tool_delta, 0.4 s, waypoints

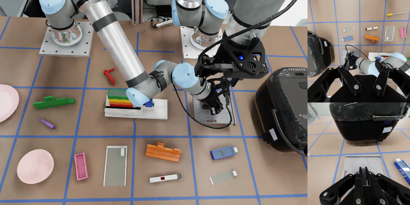R 338 749 393, 66 75 1, -1 3 -100, 15. L 211 465 315, 1 100 -7, -100 1 0, 87. Camera 823, 6 88 47, 100 -7 0

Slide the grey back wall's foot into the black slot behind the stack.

R433536367487493538485 L500500500500500500501
